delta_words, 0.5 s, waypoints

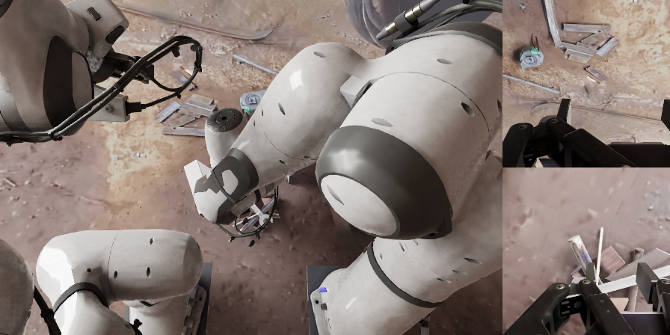R -50 882 337, 3 99 -12, -35 12 93, 46. L -257 526 465, 3 88 47, -100 0 6, 89. Camera 969, -2 89 46, 100 2 0

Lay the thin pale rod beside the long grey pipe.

R left 15 down 20 near 5 tipnear 5 cw 3 tipright 3 close 25
